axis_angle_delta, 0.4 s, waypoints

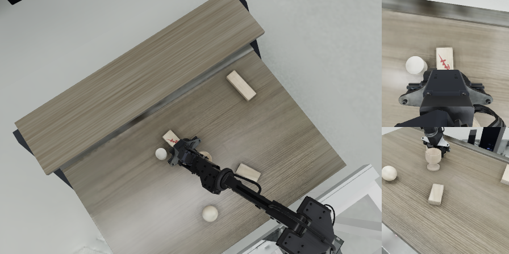R 399 145 19, 47 7 -88, 17 -99 1, 29. Camera 284 185 934, 16 -10 -98, -53 -85 0

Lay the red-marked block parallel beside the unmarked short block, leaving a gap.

position: 2.3 -0.2 2.6; rotation: -0.11 0.88 -0.46 0.9; gripper: 1.9
